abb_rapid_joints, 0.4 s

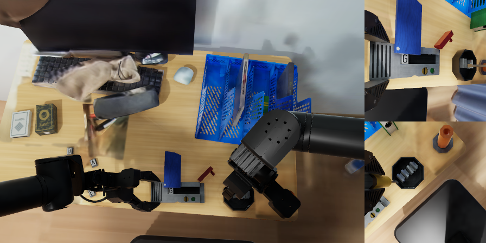R joints -107 -32 113 -112 19 -56 62, 285 -73 171, -1 0 -100, -75 67 1, 22. L joints 78 110 30 -116 42 -1 -19, 278 152 24, 5 -65 -76, -100 -7 -1, 64. Camera 148 61 1071, 34 2 -94, 6 -100 0
T_ROB_R: MoveAbsJ [-106.8,-32.4,113.2,-112.5,18.9,-55.7,62.1], vmax, fine, tool0;
T_ROB_R: g_MoveTo 22.0;
T_ROB_L: MoveAbsJ [78.4,110.3,30.1,-116.3,41.9,-1.1,-18.7], vmax, fine, tool0;
T_ROB_L: g_MoveTo 64.1;

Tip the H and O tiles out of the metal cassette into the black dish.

T_ROB_R: g_MoveTo 0.0;
T_ROB_L: MoveAbsJ [78.8,110.5,30.1,-116.0,41.8,-1.8,-18.3], vmax, fine, tool0;
T_ROB_L: g_MoveTo 22.9;
